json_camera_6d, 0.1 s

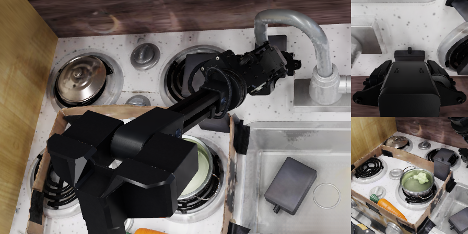R 133 -80 768, 29 -17 94, -96 0 29, 52. Camera 705, -26 -42 -87
{"arm": {"position": [0.133, -0.080, 0.768], "rotation": [0.050, 0.985, 0.163, -0.957, 0.001, 0.290], "gripper": 0.052}}

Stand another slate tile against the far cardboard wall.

{"arm": {"position": [0.138, -0.080, 0.775], "rotation": [0.045, 0.984, 0.171, -0.958, -0.007, 0.288], "gripper": 0.053}}
